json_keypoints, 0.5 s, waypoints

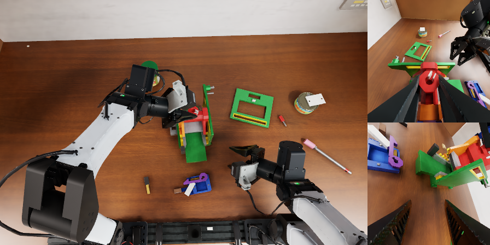R 223 -127 58, 46 72 -53, 79 -5 62, 61. L 342 2 163, 6 -86 -51, -100 -8 2, 30. Camera 67 31 785, 36 0 -93, -2 -100 -1
{"right": {"points": [167.9, -212.8, 120.7, 191.0, -124.6, 32.6, 254.9, -128.8, 82.7]}, "left": {"points": [334.3, 105.5, 224.1, 316.8, 0.3, 163.6, 367.0, 4.6, 162.6]}}

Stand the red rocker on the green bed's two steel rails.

{"right": {"points": [167.8, -212.6, 120.7, 190.5, -124.4, 32.4, 255.1, -128.7, 82.9]}, "left": {"points": [335.2, 105.0, 213.2, 333.6, 1.0, 152.5, 353.6, 2.7, 152.4]}}
